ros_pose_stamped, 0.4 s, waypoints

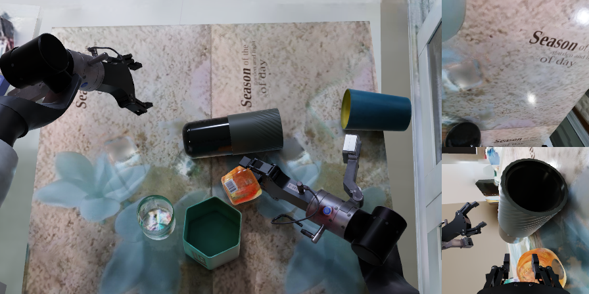R 494 -10 57, 56 78 -29, -19 -22 -96, 32. L 634 191 113, 30 -45 -84, 94 27 18, 70. Camera 121 43 1077, 38 0 -93, 0 -100 0
right_pose: {position: {x: 0.4944, y: -0.0099, z: 0.0570}, orientation: {x: -0.761, y: 0.253, z: -0.175, w: 0.571}}
right_gripper: {position: 0.0320}
left_pose: {position: {x: 0.6344, y: 0.1907, z: 0.1129}, orientation: {x: 0.596, y: 0.753, z: -0.087, w: 0.265}}
left_gripper: {position: 0.0700}

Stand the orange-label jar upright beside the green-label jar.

right_pose: {position: {x: 0.4959, y: -0.0018, z: 0.0576}, orientation: {x: -0.760, y: 0.250, z: -0.177, w: 0.573}}
right_gripper: {position: 0.0000}
left_pose: {position: {x: 0.6343, y: 0.1906, z: 0.1128}, orientation: {x: 0.596, y: 0.753, z: -0.087, w: 0.264}}
left_gripper: {position: 0.0706}
